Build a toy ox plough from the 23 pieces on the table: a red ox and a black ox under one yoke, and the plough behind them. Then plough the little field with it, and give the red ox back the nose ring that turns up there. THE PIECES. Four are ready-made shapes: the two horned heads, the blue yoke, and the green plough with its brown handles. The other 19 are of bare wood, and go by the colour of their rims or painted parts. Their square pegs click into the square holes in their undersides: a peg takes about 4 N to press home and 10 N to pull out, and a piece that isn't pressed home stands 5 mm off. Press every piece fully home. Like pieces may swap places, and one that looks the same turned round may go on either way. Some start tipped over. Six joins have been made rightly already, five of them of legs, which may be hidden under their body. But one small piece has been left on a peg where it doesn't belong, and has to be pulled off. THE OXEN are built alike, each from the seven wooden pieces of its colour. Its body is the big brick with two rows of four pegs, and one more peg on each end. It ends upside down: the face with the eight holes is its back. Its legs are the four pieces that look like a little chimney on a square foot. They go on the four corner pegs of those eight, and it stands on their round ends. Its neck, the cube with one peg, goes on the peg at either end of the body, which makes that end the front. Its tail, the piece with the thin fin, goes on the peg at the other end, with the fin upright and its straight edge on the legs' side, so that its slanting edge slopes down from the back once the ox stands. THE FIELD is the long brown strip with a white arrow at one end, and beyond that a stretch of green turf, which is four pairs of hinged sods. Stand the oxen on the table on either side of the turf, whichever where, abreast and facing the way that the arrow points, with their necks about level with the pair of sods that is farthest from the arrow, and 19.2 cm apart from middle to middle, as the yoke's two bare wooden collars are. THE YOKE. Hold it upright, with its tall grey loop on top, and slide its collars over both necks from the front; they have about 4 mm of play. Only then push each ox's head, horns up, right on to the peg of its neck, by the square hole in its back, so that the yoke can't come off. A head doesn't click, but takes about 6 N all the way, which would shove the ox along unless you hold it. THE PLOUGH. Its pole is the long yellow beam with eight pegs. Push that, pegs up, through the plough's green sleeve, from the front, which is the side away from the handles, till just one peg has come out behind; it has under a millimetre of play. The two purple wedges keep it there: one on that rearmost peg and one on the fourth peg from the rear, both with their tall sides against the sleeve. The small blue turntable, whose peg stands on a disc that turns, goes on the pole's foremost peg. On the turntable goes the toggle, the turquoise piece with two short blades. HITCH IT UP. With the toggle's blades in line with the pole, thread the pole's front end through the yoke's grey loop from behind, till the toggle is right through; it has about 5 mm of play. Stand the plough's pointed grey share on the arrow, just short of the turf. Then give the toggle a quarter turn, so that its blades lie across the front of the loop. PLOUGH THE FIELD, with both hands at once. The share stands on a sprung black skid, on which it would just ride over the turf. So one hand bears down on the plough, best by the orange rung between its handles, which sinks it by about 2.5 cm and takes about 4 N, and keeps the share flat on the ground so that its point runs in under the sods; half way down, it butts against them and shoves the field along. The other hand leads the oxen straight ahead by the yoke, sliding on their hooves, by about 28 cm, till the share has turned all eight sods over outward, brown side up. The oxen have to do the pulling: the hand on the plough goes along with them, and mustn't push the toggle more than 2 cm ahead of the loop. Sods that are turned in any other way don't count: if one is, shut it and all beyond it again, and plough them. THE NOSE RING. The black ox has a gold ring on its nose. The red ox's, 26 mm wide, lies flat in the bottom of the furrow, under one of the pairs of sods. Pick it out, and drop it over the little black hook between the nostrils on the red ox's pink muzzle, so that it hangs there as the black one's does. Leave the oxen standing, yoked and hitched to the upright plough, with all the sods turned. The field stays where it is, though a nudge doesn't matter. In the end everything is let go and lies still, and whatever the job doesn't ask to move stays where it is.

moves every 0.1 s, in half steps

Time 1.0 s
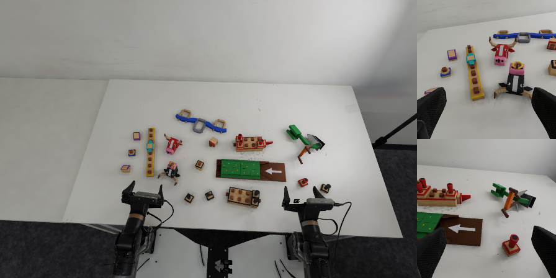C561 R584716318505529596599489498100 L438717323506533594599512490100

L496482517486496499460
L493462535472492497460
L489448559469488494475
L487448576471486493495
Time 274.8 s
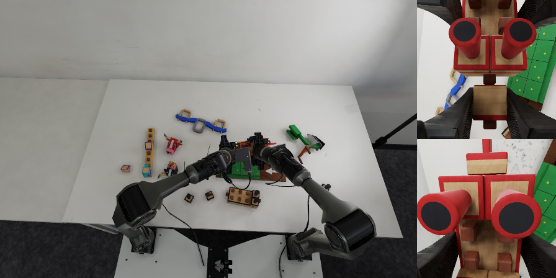C561 R540711359474576559512563423065 L520709353529578556515554417031

L510502502
L510502502
L511500501
L511498501
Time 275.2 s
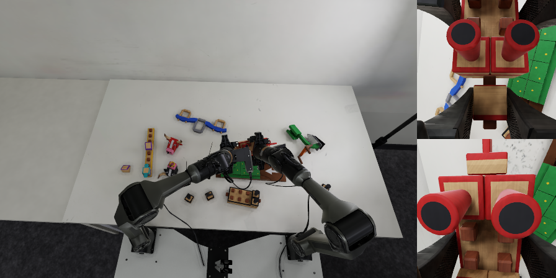C561 R540711359475576559511563423065 L521709353528578556515554417031

L507498499
L506498498
L506496498
L504496499
L504498499
L504496499
L504498499
L504496499
L504496499
L504498499
L504496499
L504496499
L507496499
L509496498
L507494499
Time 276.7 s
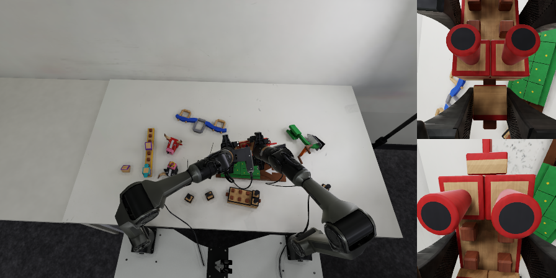C561 R540711359475576559511563423065 L522710354528578556515554417031

L506494498
L506494498
L507494496
L507492496
L507492496
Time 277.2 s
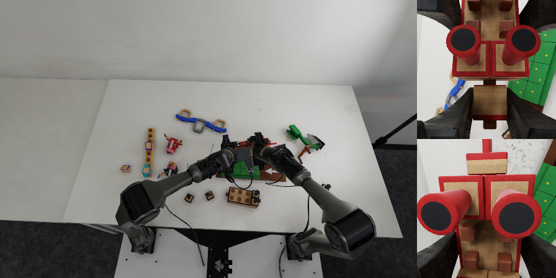C561 R540711359475576559511563423065 L522710354527578556515554417031

L507492496
L507492496
L507492496
L506494498
L506496498
L506494498
L506494498
L506494498
L506494498
L506494498
L506494498
L506496498
L506496498
L506496498
L506496498
L506496498
L506496498
L504496499
L504496499
L504496499
L504496499
L495496497
L485496494
L482498494
L478496495
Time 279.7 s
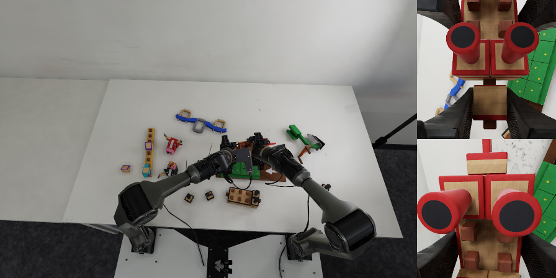C561 R539711359474576559512563423065 L521709353529578556515554417031

L476494496
L473494496
L472494495
L469502497
